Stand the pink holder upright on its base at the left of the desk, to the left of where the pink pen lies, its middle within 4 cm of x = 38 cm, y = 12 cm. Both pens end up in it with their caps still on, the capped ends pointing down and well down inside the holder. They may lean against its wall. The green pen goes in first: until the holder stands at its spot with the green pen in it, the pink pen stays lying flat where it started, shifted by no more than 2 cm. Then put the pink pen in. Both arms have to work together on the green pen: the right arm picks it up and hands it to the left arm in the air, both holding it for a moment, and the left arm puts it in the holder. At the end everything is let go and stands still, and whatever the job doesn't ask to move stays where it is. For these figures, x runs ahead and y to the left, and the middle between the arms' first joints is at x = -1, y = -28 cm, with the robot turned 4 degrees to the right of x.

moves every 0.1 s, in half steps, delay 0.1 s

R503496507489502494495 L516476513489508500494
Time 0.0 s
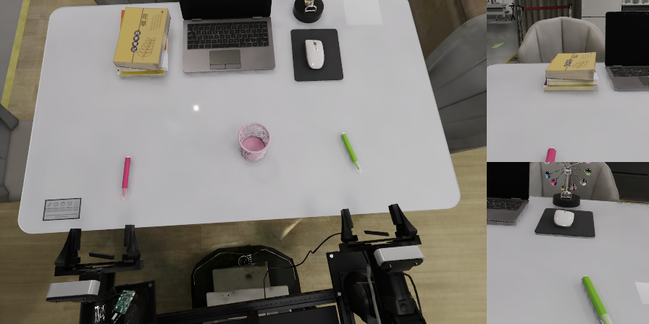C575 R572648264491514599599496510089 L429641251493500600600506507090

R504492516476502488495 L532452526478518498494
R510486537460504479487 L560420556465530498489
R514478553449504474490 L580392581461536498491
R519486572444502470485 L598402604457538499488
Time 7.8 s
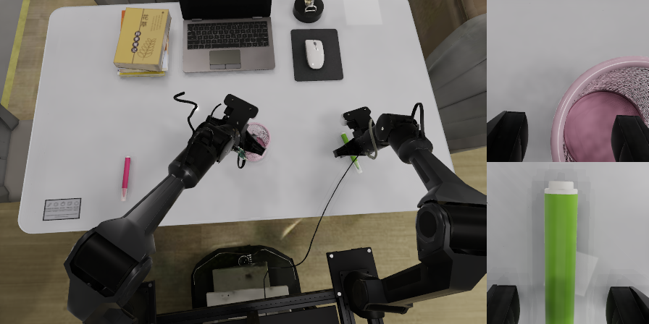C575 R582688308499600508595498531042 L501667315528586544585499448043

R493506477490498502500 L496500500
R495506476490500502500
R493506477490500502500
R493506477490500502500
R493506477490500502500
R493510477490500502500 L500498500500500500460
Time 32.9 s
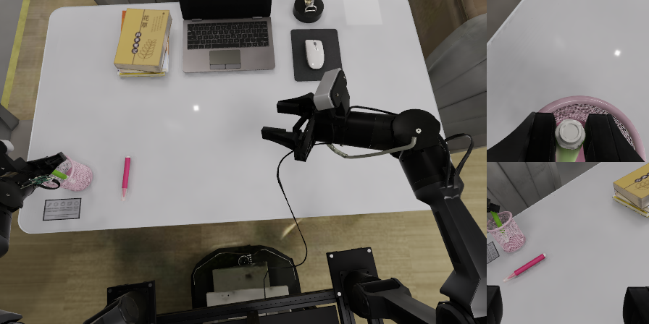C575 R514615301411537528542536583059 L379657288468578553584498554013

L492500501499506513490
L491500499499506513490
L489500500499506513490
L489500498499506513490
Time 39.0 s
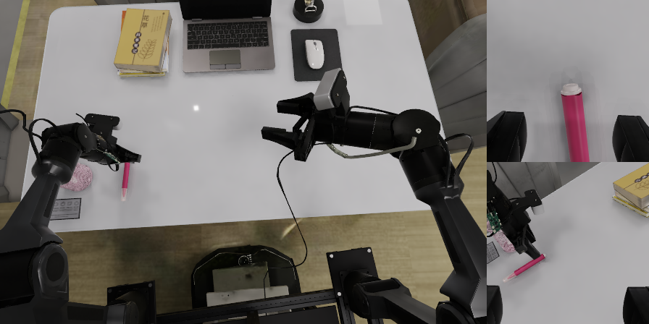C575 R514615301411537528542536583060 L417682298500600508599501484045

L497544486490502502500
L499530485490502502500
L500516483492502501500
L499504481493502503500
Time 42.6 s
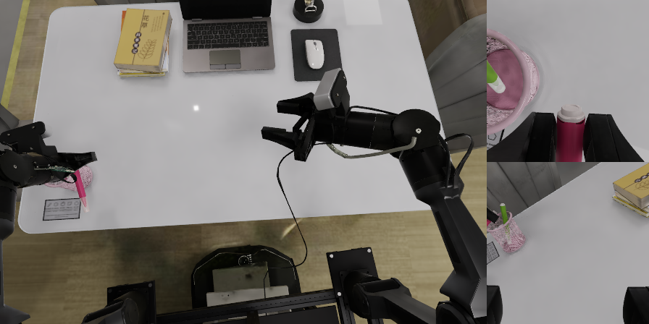C575 R514615301411537528542536583060 L402649286489594533594500533013

L481482496508492503490
L483488500506496504490
L486490503504498505490
L486490503504498505490
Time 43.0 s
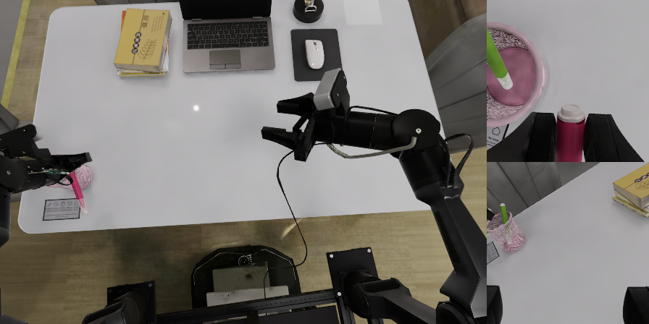C575 R514615301411537528542536583060 L401648285488593534594499535013

L488488502504498505490
L489488504504498505490
L488490502504498505490
L488490502504498505490
L486488503504498505490
L489488504504498505490
L489488504504498505490
L488490502504500505490
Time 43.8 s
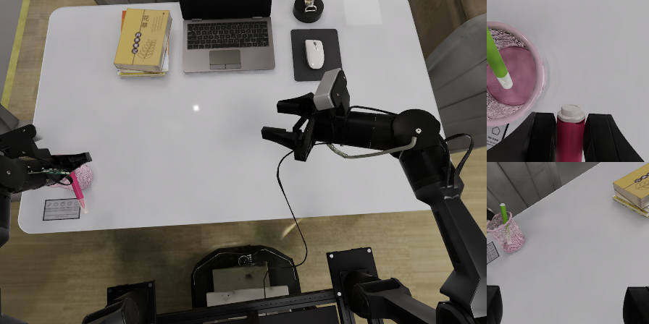C575 R514615301411537528542536583060 L401648285488593534593499536013

L486488503504500505490
L489488504504500505490
L488488502504500505490
L489488504504500505490
L489490504504500505490
L488488502504500505490
L488488502504500505490
L488488502504500505490
L488490502504500505490
L488490502504500505490
L489490504504500505490
L489490504504500505490
L489490504504500505490
L489490504504500505490
L489490504504500505490
L491492504
L494494502
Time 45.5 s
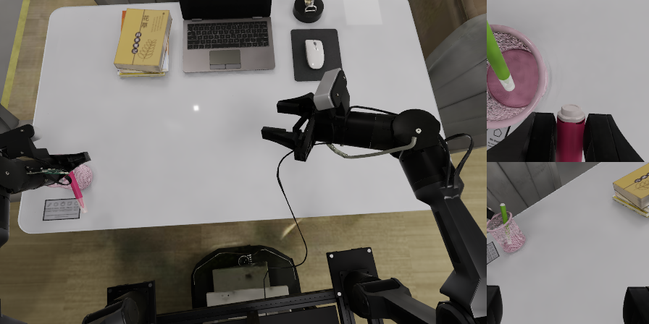C575 R514615301411537528542536583060 L400647286487593535593500536013

L496494501
L490482508513498506490
L483468513526496511490
L471450520542494520490
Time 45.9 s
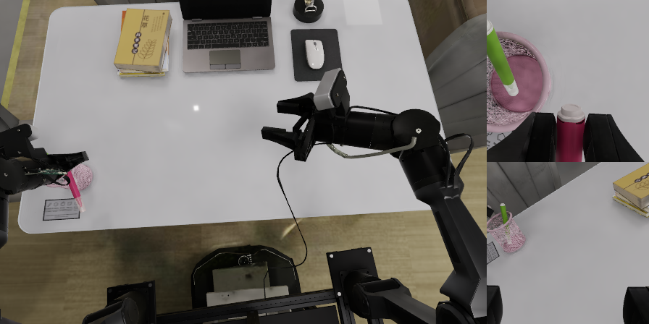C575 R514615301411537528542536583060 L399644287483589543593500537013

L464440523552494525490
L459436527559492526490
L455434528563492529490
L455436528563492531490
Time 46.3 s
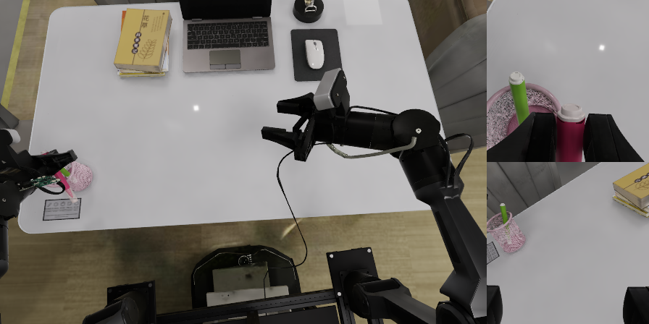C575 R514615301411537528542536583060 L393636289469569565591501541013

L457436527565492531490
L460438524568494532490
L463436521570494531490
L470438516565494529490
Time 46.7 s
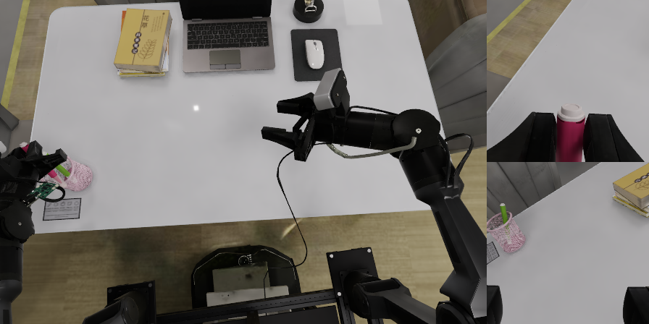C575 R514615301411537528542536583060 L387630291457540581589502546013

L477440513561498526490
L488448509549502522490
L496454506541502517490
L500468506527502509490
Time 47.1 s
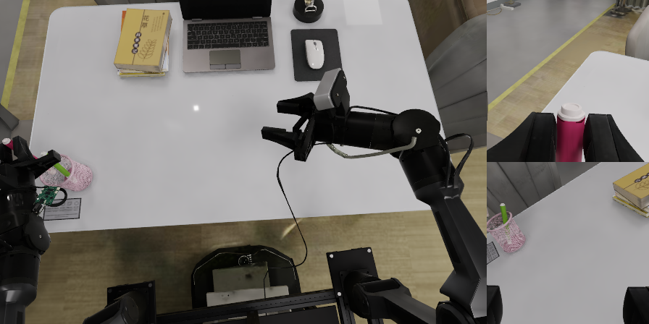C575 R514615301411537528542536583060 L385625291454518587589501546013

L498476507517502506490
L497482508512500504490
L497484508511500502490
L499484509510500503490
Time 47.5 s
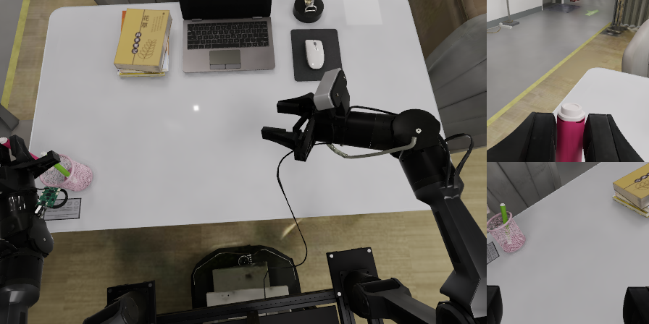C575 R514615301411537528542536583060 L385624291454515588589501546013

L499486509509500501490
L497486508510500503490
L497486508510500503490
L497486508510500503490
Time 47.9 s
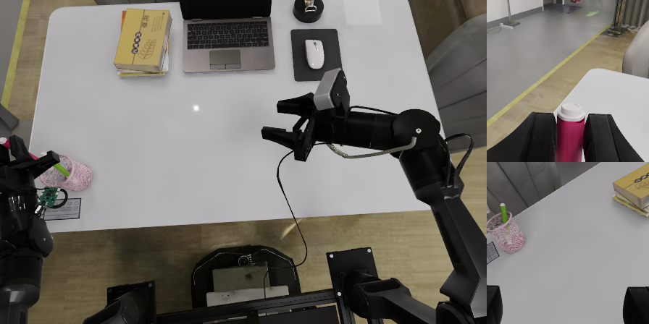C575 R514615301411537528542536583060 L385624291454515588589501546013

L499486509510502503490
L499486509510502503490
L499486509510500503490
L497486510509500501490
L497486510509500501490
L497486510509500501490
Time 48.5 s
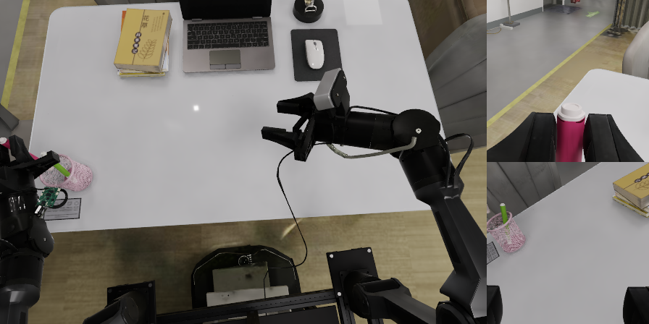C575 R514615301411537528542536583060 L385624291454515588589500546013

L499486509508500503490
L497502510507500502490
L497518508507500502490
L497540510506500500490
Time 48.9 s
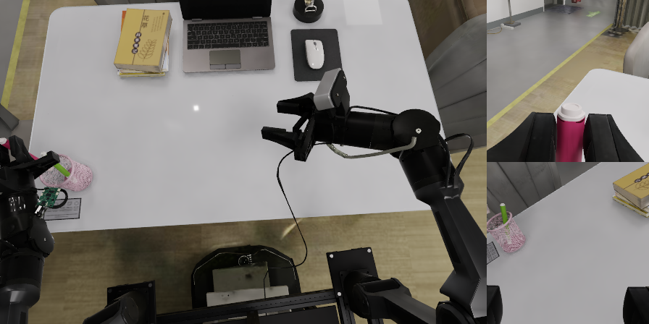C575 R514615301411537528542536583060 L385627291454516587589501547013

L497556510506500500490
L497562510507500502490
L497562510507500502490
L497560510509500501490
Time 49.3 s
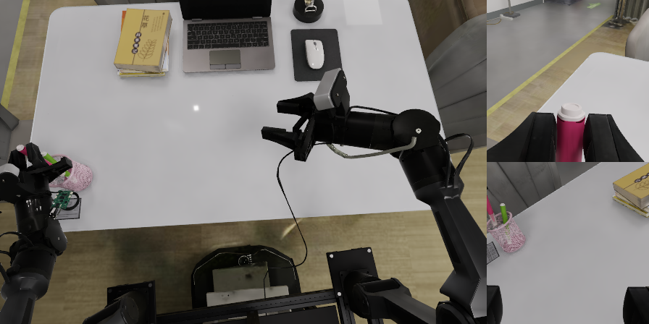C575 R514615301411537528542536583060 L385640291454518587588500547013

L497558510509500501490
L498550507510500503490
L498540507510500503490
L500528506510498503490
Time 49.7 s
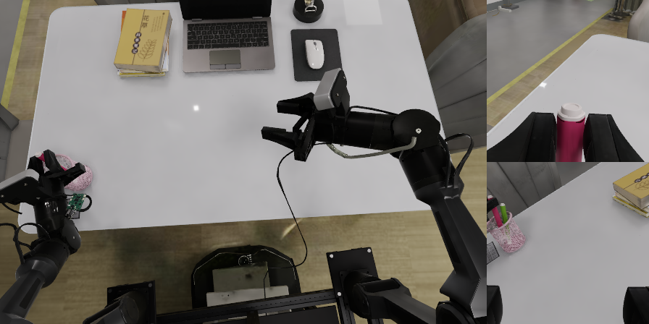C575 R514615301411537528542536583060 L385650291455520587589499546013

L498522505510498505490
L500514504510498505490
L500510504510500505490
L500498504510500505490
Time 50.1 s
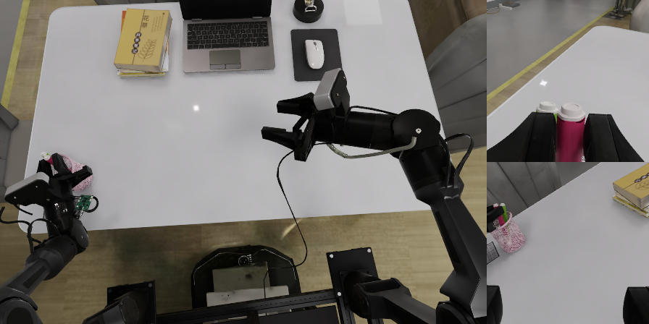C575 R514615301411537528542536583060 L385656291454519587588499547013

L500492504510500505490
L500486504508500503490
L500486504508500503490
L500486504508500503490
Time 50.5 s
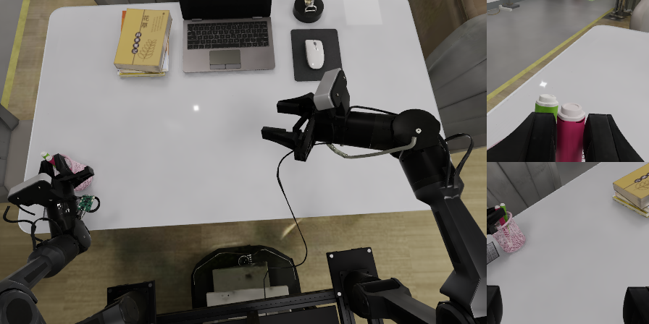C575 R514615301411537528542536583060 L385656291454518587588499547013

L500486504508500503490
L500486504508500503490
L500486504508500503490
L500486504508500503490
L501490502505500502490
L501494502
hold
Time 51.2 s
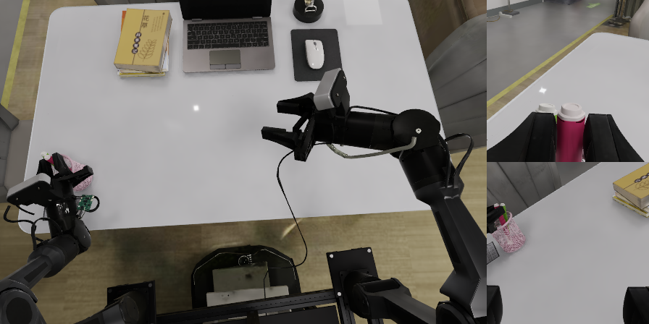C575 R514615301411537528542536583060 L384655291454516587588499547013

hold
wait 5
L498498501503500501518
L500500500500500500518
L500500500500500500513
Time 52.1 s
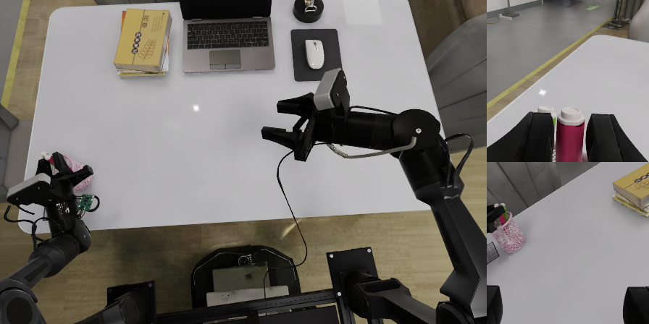C575 R514615301411537528542536583060 L385654292454515588588499547029

hold
hold
hold
L508490486
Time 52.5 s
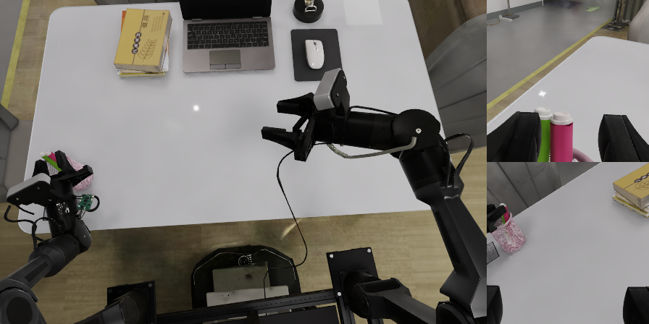C575 R514615301411537528542536583060 L385654292454515588588499547029

L514478475
L514460454487496494507
L510450438474490489507
L507456429455488479516
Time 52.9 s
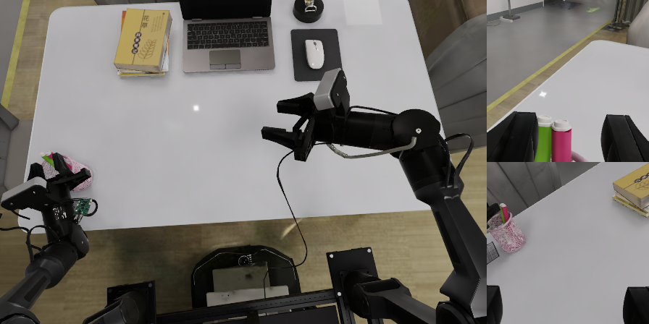C575 R514615301411537528542536583060 L387647286453518586588500548036

L504466426444488470513
L520472424445494468514
L537476419449500468509
L542488430462502474508
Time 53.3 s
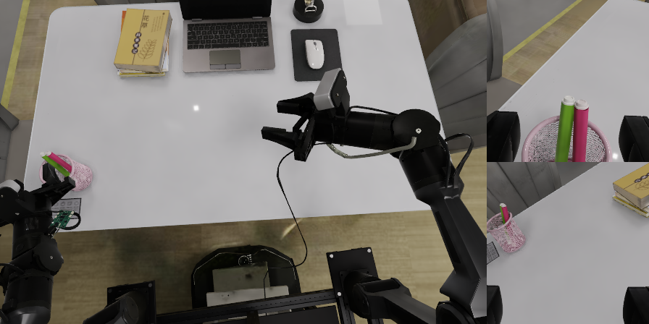C575 R514615301411537528542536583060 L389638275454545576586500552056

L539496444471504479500
L521506466480502486500
L510510481486500492500
L501512491492500495500
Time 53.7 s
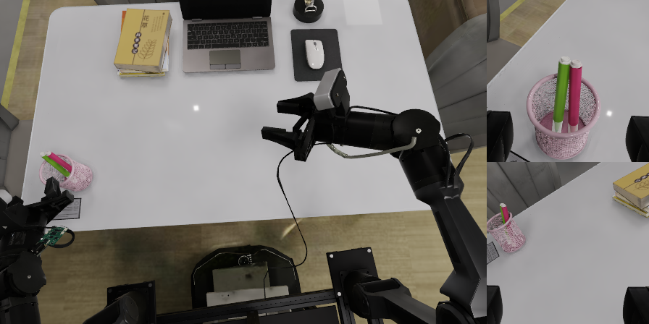C575 R514615301411537528542536583060 L394636269459556572587499550059

L498512494492500497500
L499512496492500497500
L499512496492500497500
L499512496494498496500
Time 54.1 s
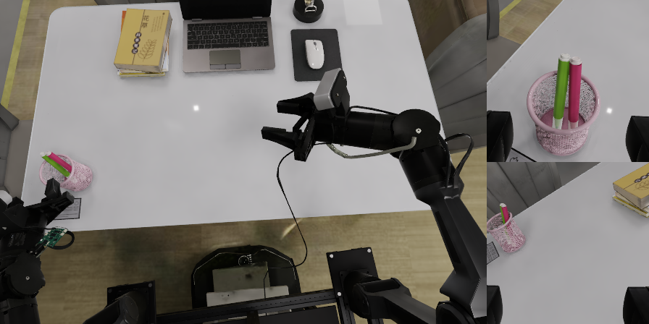C575 R514615301411537528542536583060 L394636269459556572587499550059

L499514496494498496500
L499512496494498496500
L497512497492500497500
L497514497492500497500
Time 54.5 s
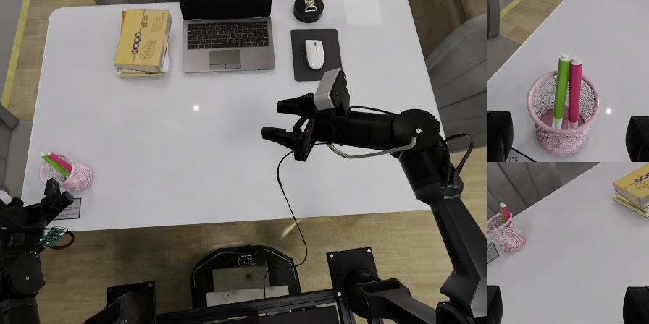C575 R514615301411537528542536583060 L394636269459556572587499550059

L499514496492500497500
L499514496492498497500
L499514496494498496500
L496514495492498497500
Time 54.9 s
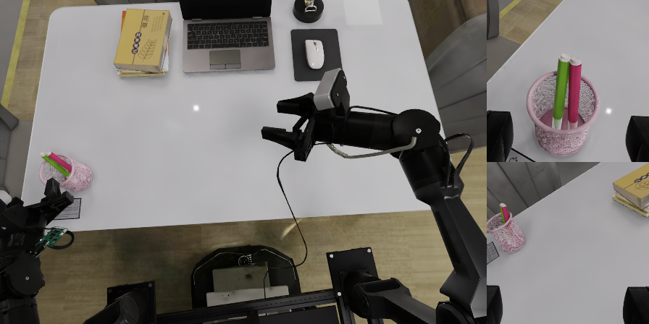C575 R514615301411537528542536583060 L394636268459556572586499550059

L499514496492500497500
L499514496492500497500
L499514496492500497500
L499514496494500496500
L499514498494500496500
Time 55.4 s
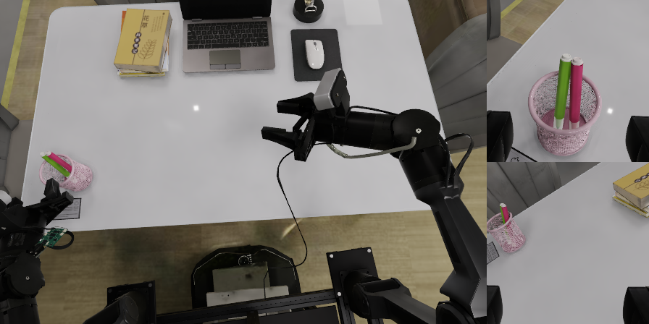C575 R514615301411537528542536583060 L394636268459556572587499550059

L499514496494500496500
L499514496494498496500
L499514496492498497500
L499514496494498496500
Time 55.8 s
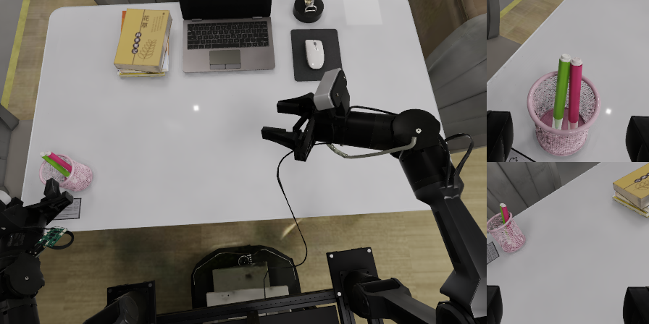C575 R514615301411537528542536583060 L394636268459556572586498550059

done
